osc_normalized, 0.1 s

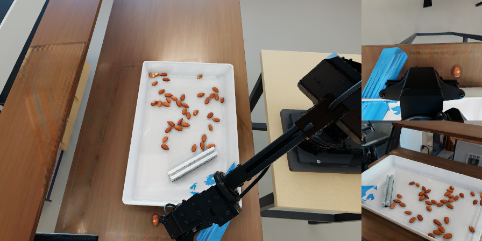R 313 214 17, 0 0 -100, 100 -3 0, 17. Camera 320 241 541, 2 -44 -90, -100 -4 0

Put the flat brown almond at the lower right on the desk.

[0.001, -0.003, 0.002, 0.000, 0.000, 0.000, 0.94]
